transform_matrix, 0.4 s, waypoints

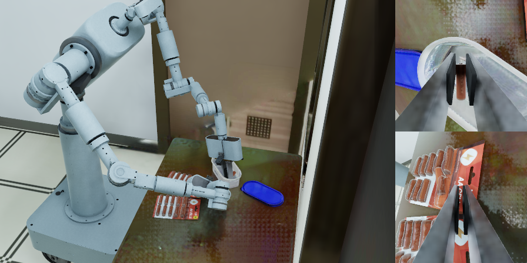R 448 -151 22, -48 54 -69, 87 19 -46, 4. L 539 -39 35, 24 -19 -95, -92 26 -28, 13. Camera 931 -1472 1277, -29 77 -56, 94 35 0
right matrix: 0.118 0.870 -0.479 0.448 0.822 0.186 0.539 -0.151 0.558 -0.457 -0.693 0.022; gripper: 0.004
left matrix: -0.307 -0.922 0.237 0.539 -0.945 0.264 -0.195 -0.039 0.117 -0.284 -0.952 0.035; gripper: 0.013

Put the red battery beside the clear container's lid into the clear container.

right matrix: 0.119 0.870 -0.479 0.448 0.829 0.178 0.530 -0.153 0.546 -0.460 -0.700 0.020; gripper: 0.005
left matrix: -0.308 -0.921 0.237 0.539 -0.944 0.266 -0.194 -0.039 0.116 -0.284 -0.952 0.026; gripper: 0.028
